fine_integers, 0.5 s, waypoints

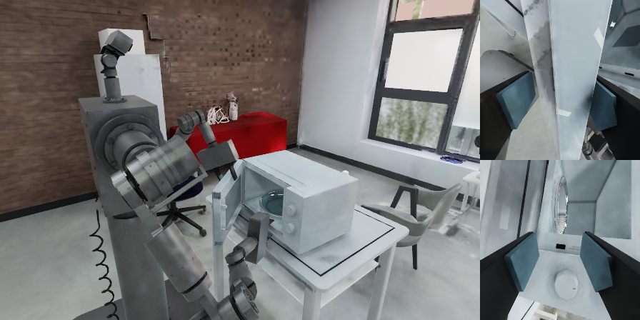R 456 -189 105, 84 50 -23, 19 13 97, 46. L 409 32 235, 28 -30 -91, 60 -69 41, 53. Base. Camera -109 -891 705, 50 80 -34, 85 -53 0
45585,-18889,10482,10107,18075,14222,4609,40859,3238,23537,25652,9610,2193,5316,0,0,0

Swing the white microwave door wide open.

47018,-16365,9785,10435,18240,13953,3435,39078,5724,23465,26342,7342,1673,5157,0,-3,1
